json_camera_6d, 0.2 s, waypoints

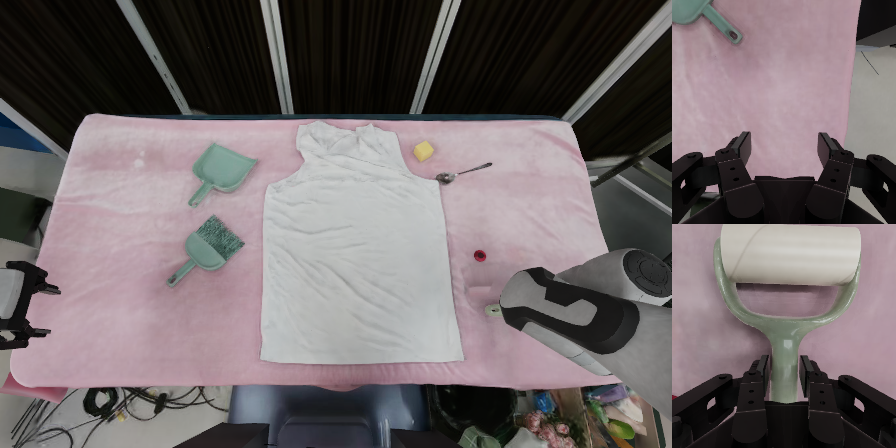R 420 185 785, 1 37 93, 0 93 -37, 27. L -512 154 636, 0 36 93, 1 93 -36, 60. Camera 851, 0 -36 -93
{"right": {"position": [0.420, 0.185, 0.785], "rotation": [1.000, -0.007, -0.006, 0.004, 0.929, -0.370], "gripper": 0.027}, "left": {"position": [-0.512, 0.154, 0.636], "rotation": [1.000, -0.012, 0.002, 0.012, 0.934, -0.357], "gripper": 0.060}}

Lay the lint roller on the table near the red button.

{"right": {"position": [0.419, 0.186, 0.793], "rotation": [1.000, -0.007, 0.003, 0.007, 0.932, -0.362], "gripper": 0.000}, "left": {"position": [-0.512, 0.154, 0.636], "rotation": [1.000, -0.012, 0.002, 0.012, 0.934, -0.358], "gripper": 0.060}}
